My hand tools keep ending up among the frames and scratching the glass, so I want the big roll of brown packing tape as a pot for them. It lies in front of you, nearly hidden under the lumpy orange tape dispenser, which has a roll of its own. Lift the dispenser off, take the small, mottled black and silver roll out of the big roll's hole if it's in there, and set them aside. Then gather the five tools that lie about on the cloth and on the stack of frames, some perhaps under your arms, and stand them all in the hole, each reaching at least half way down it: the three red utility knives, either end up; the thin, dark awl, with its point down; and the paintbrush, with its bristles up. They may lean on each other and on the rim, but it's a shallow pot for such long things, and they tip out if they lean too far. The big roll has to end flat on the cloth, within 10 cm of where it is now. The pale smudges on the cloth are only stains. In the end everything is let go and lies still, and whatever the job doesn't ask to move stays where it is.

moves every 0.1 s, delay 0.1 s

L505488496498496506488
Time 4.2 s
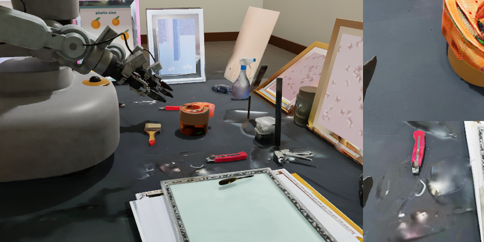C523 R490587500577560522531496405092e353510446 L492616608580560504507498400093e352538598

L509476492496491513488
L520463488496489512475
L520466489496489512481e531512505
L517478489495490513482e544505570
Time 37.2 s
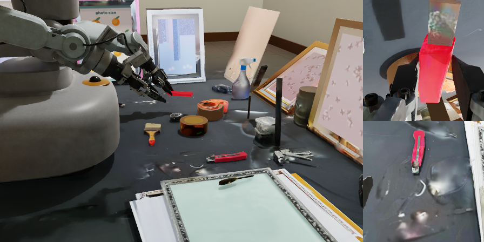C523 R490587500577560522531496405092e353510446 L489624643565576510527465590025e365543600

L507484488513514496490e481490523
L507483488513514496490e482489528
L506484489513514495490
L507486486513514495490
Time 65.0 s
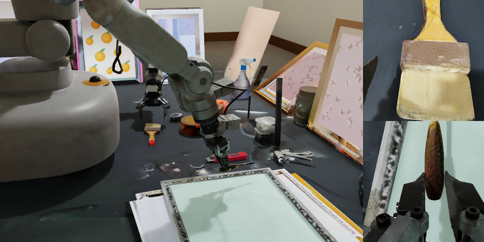C523 R534628466531594513546497411015e450499418 L470640588500565424400497497091e423518645

hold
R490499512503504502490 L499507497
R481497524506507504490 L499514494
R475497532508508504490 L498517493
R485497520505505502490 L499512499
R484497519505505503490 L500507500
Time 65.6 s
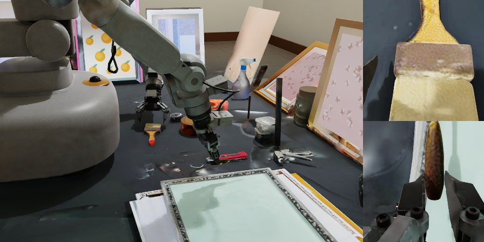C523 R528628474529594518537506407015e447500417 L470644585500564423400497498091e424522640

R482496524506508504490 L501505498
R477496531508508504490e497499498 L501506494e497509490
R485498522505504502490e501497499 L501504496e496508492
R486498519504504502490 L501501500500500501460
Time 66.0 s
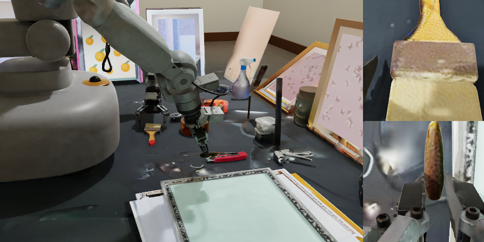C523 R521627484526594523527516405015e445500416 L470647584500565424400497498091e424524637

R484496524506508503490 L500500502500500501460
R477496532508509504490 L502500501500500500460
R485498521505505503490 L502500501500500499460
R486497522505504503490 L501500501500500500460
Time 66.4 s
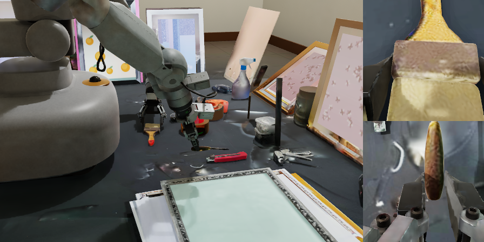C523 R513626494524593529516525405015e444502416 L470647584499564424400497498067e424525636

R485496526507508503490 L501500501500500500460
R479496534509509504490
R479497534508508505490 Le494503500
R482496534508509504490 Le493503500
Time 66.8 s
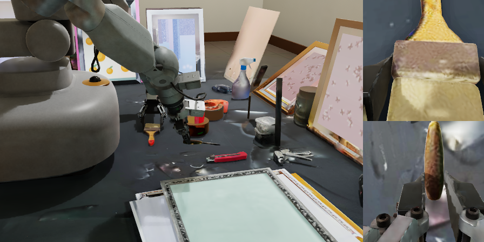C523 R507624505523591535502535406015e442505417 L470647584499565424400497499067e424525636

R483495535508509504490
R482496535508508505490 L498492501
R485495536508509504490 L499482503
R486496534508509504490e487518509 L501476503
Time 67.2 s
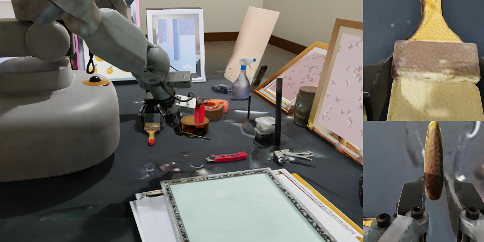C523 R501623518523588542487545412015e439510420 L470644585499565424400496497067e422523639

R485496535508509505490e486520510 L501479507
R488496535508510504490 L501482514
R489495536509509504490 L501485522
R488496536509508505490 L503486524e488495511
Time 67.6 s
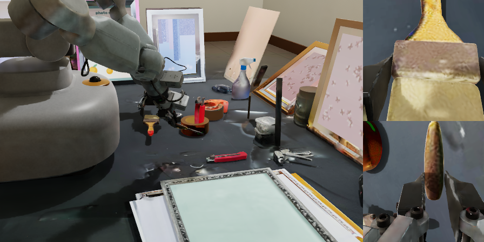C523 R496621533524584549473554420015e435517425 L469637591499565424400496498067e418519647

R492496535508509504490 L503487524e488497508
R493496535508509504490 L503488524
R492496536508509504490 L502494517
R495496536508509504490e485522522 L503497508
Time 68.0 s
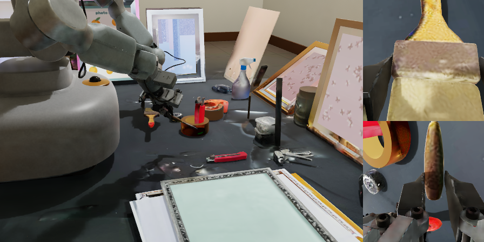C523 R493619547526580555460560431015e431524431 L469634599499564423400496498067e416517650

R494497536508509505490e484522523 L503498501
R497498534507510505490 L503498501
R498498535507510504490 L503498501
R498498536508509504490 L503498501e493504499
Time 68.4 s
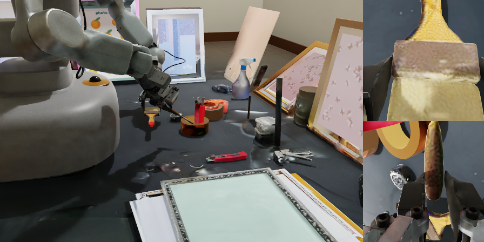C523 R492618562529575559448565445015e427532440 L469633599499564423400496498067e416517650

R497499536508509505490 Le493505499
R500499535508510505490
R500497536508509504490e483517532
R500500520504505503490e487511521
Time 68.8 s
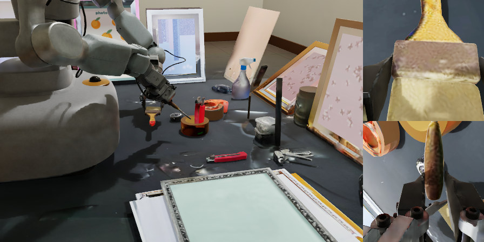C523 R492616577533569564437567460015e423539451 L470633599499564423400497498067e415518649

R500500520504506503490
R504499527506509504490
R499497539508509505490
R500500522505505503490
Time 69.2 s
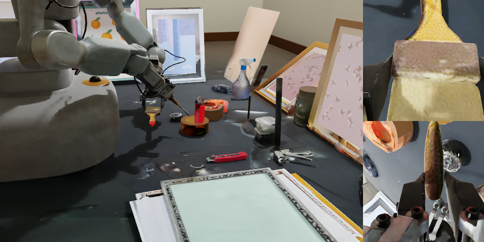C523 R492615588536566566430566472015e418543461 L470633599499564424400497498067e414518649

R502501521504505503490 Le494504499
R505502525505508503490 Le494504499
R502498532506507503490
R502502521504505503490e506502516
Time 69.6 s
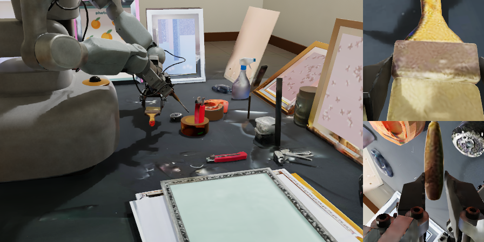C523 R493614597539563567427565482015e417545470 L469633599499564423400496498067e413519649

R506506513502503502490e514500509
R509507510
R508507508
R506506506501500500490
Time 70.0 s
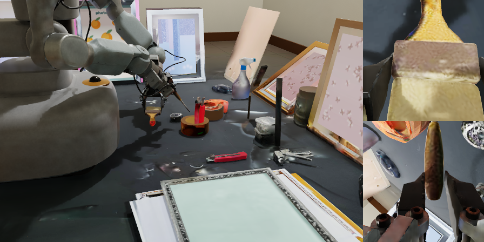C523 R496616603540562568425564486015e420546475 L470633599499564424400497498067e413519649

R505505505e515498502
R505506504e517498500
R506505504499500500490 Le494504498
R504505504 Le494504498
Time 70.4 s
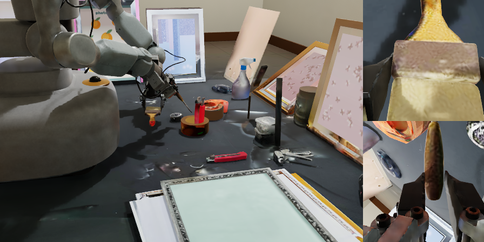C523 R498618606540561568424564487015e425545477 L469633599499565424400496499067e413519649

R503503504
R502502502e510498499
Re509498497
hold
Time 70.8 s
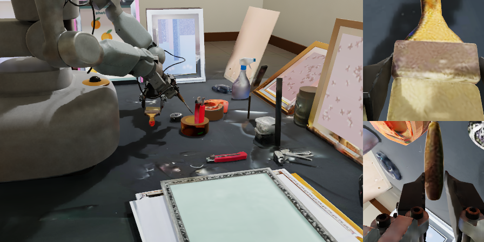C523 R499618607540561568424564488015e427545478 L470633599499564423400496498067e412520648

hold
hold
hold
hold
